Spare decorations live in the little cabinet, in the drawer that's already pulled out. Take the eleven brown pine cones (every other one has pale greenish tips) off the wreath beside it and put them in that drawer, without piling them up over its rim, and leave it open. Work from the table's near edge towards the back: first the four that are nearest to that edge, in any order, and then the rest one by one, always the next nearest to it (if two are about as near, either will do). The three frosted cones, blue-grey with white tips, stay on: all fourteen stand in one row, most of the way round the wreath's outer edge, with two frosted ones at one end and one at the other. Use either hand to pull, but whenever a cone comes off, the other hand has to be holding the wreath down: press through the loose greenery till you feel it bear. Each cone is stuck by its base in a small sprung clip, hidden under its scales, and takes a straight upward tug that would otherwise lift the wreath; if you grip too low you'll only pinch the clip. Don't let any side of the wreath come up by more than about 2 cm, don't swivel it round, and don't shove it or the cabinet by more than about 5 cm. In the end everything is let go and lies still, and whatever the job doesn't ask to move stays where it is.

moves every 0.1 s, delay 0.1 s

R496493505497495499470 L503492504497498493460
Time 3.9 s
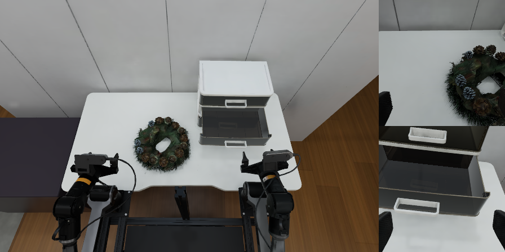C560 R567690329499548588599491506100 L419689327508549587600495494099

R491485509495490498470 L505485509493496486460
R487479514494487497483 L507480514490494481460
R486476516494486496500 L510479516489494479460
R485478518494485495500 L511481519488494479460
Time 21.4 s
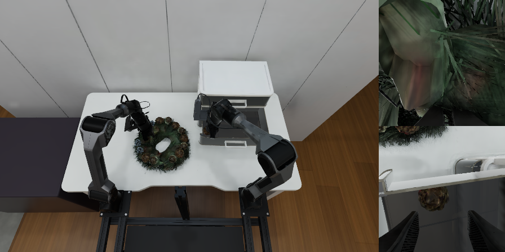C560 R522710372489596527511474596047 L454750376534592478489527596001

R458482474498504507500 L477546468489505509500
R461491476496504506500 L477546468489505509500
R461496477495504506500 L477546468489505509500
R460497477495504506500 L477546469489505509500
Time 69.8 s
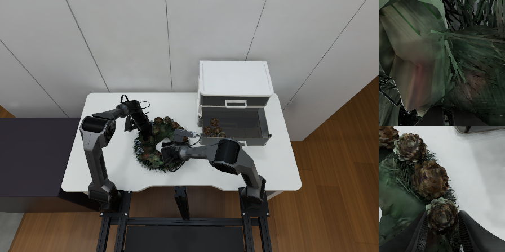C560 R494739360521581554596492475030 L454750375534592478489527596001

R501502502500499500471 L477546469489505509500
R501488502 L477546469489505509500
R501474502 L477546469489505509500
R500475502 L477546469489504509500
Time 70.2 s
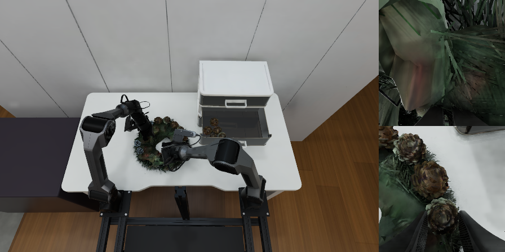C560 R494739360520582554597491476030 L454750375534592478489527596001

R500478502 L477546469489505509500
R500482503 L475551466488505510500
R500482502 L476548469489504509500
R500482502 L477546469490505509500
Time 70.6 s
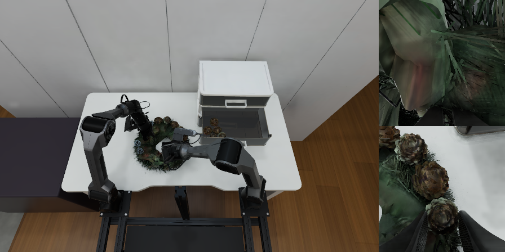C560 R494738360521582553597491477030 L454750375534592478489527596002

R500482502 L477546469490505509500
R500483502 L477546469490504509500
R499487502 L477546469490504509500
R499503499 L477546469490504509500
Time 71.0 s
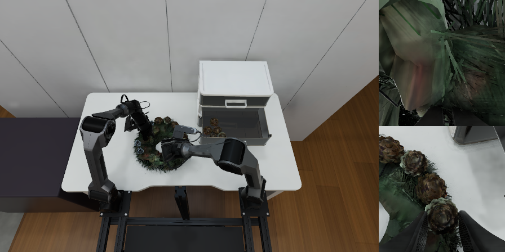C560 R494730361520581555596494474030 L454750375534592478489527596002

R500510498 L477546469489504509500
R500510498 L477546469489504509500
R500509498 L477546469489504509500
R500508498 L477546469489504509500
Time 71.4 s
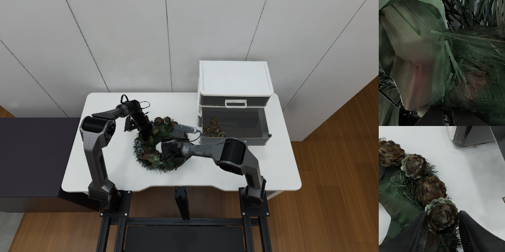C560 R494731361521581555596493475030 L454750375534592478489527596002

R500505499 L477546469489504509500
R500502499 L477546469489504509500
R499501500 L477546469489504509500
L477546469489504509500
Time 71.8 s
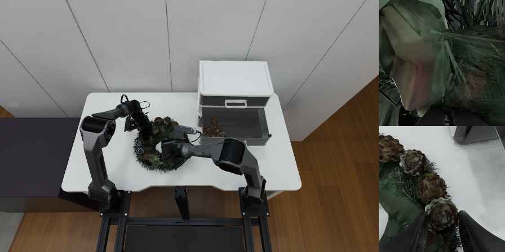C560 R494733361521581554597492475030 L454750375534592478489527596002

L477546469489504509500
L477546469489504509500
L477546469489504509500
R500490500501500502490 L477546469489504509500
R500480500503500503490 L477546469489504509500
R504458502507499508490 L477546469489504509500
R508439504511498511490 L477546469489504509500
R520432508516497513490 L477546469489504509500
R529434511519496513490 L477546469489504509500
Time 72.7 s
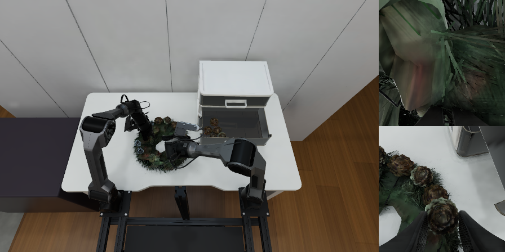C560 R496717362510578562598505479030 L454750375534592478489527596002

R536451513514494508490 L477546469489504509500
R535465514508491503490 L477546469489504509500
R535475515504489498490 L477546469489504509500
R537484515500488493490 L477546469489504509500
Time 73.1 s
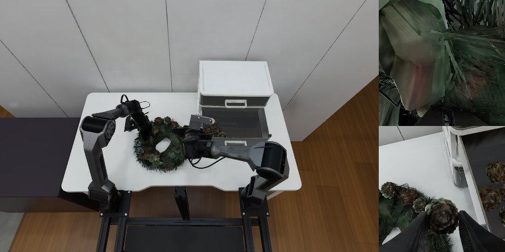C560 R507704366500570571598513487030 L454750375534592478489527596002

R539491515497487490490 L477546469489504509500
R540496514495486488490 L477546469489504509500
R541499513493486488490 L477546469489504509500
R534499510494488490490 L477546469489504509500
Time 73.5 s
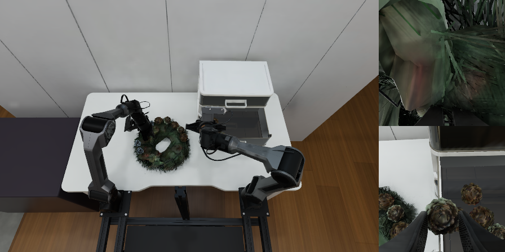C560 R521702372500573568600499501030 L454750375534592478489527596002

R534499510494488490490 L477546469489504509500
R535499511494487490490 L477546469489504509500
R532499510495488491490 L477546469489504509500
R528507512495489492490 L477546469489504509500
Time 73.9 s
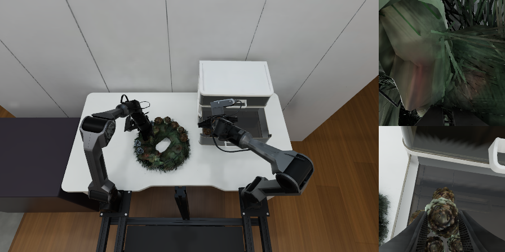C560 R534702376501578562598487514030 L454750375534592478489527596002

R526516515496490492490 L477546469489504509500
R526521518496490493490 L477546469489504509500
R516530517497493496490 L477546469489504509500
R506537515499496499490 L477546469489504509500
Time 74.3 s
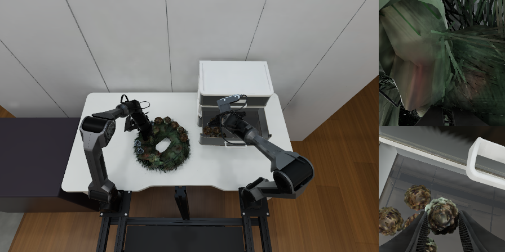C560 R543709381503581558594479525030 L454750375534592478489527596002

R499540514 L477546469489504509500
R498535510 L477546469489504509500
R498529507 L477546469489504509500
R498518504 L477546469489504509500
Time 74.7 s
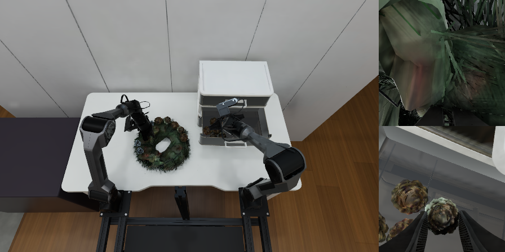C560 R543722383502582557594478527030 L454750375534592478489527596002

R498510503 L477546469489504509500
R499503502501501502514 L477546469489504509500
R499501502501501502512 L477546469489504509500
R500500501500501501510 L477546469489504509500
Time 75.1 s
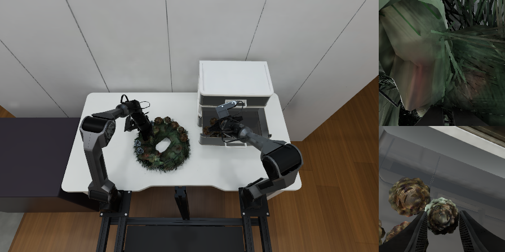C560 R543724384502581558594479527040 L454750375534592478489527596002

L477546469489504509500
L477546469489504509500
L477546469489504509500
R499484494 L477546469489504509500
R499468487 L477546469489504509500
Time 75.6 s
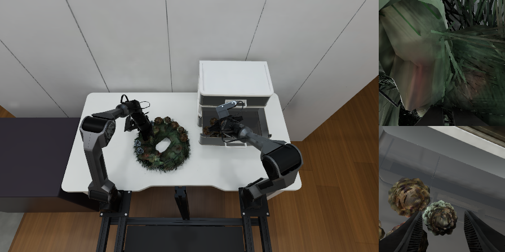C560 R543724383501581558594479527040 L454750375534592478489527596002

R495449478 L477546469489504509500
R490438473 L477546469489504509500
R476455477496495501517 L477546469489504509500
R465475483492492502517 L477546469489504509500
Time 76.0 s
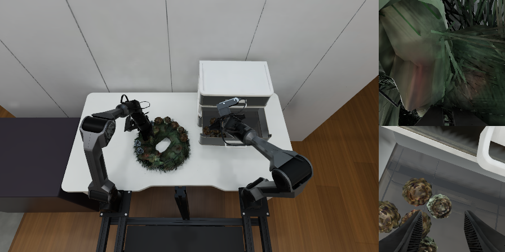C560 R540708377501582558594480526048 L454750375534592478489527596002

R458490489490489503509 L477546469489504509500
R455496491489489503500 L477546469489504509500
R454499492489489502500 L477546469489504509500
R454499493490489502500 L477546469489504509500
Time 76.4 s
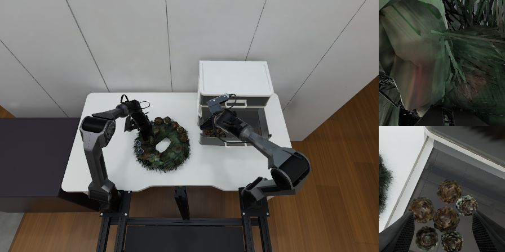C560 R526706375493587548591487539057 L454750375534592478489527596002

R454499493490489502500 L477546469489504509500
R453499493490489503500 L477546469489504509500
R454499492490489503500 L477546469489504509500
R455505492489489502500 L477546469489504509500
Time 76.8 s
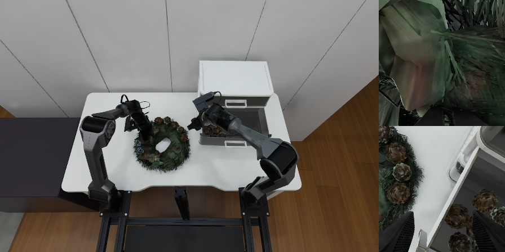C560 R512706373485592537587494550057 L454750375534592478489527596002

R456511491488490500500 L477546469489504509500
R458515491487490499500 L477546469489504509500
R469525492487492497500 L477546469489504509500
R480532493488494495500 L477546469489504509500
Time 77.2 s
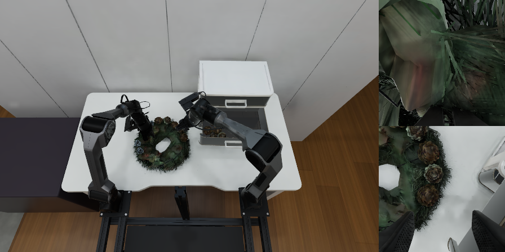C560 R499712372483596523582500558057 L454750375534592478489527596002

R487534494489496493500 L477546469489504509500
R491525495492497495500 L477546469489504509500
R492519495493498495500 L477546469489504509500
R493516495494498496500 L477546469489504509500
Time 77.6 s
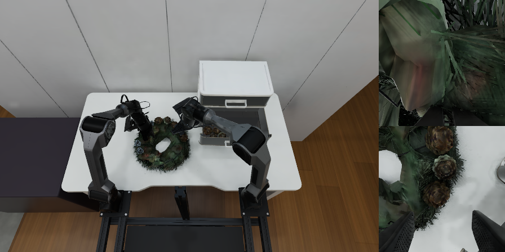C560 R496723371490599513580500560057 L454750375534592478489527596002

R493514495494498496500 L477546469489504509500
R494512495494498497500 L477546469489504509500
R495509496495498497500 L477546469489504509500
R495507496496498498500 L477546469489504509500
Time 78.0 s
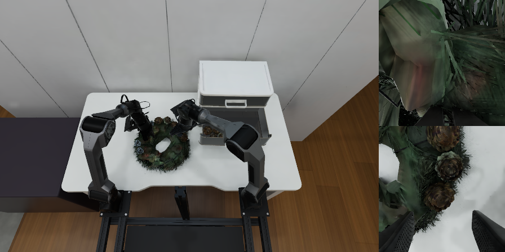C560 R495728371494600507580500560057 L454750375534592478489527596002

R496506496496498498500 L477546470489504509500
R496505496496498498500 L477546469489504509500
R496505496496498498500 L477546469489504509500
R496504496497498499500 L477546469489504509500
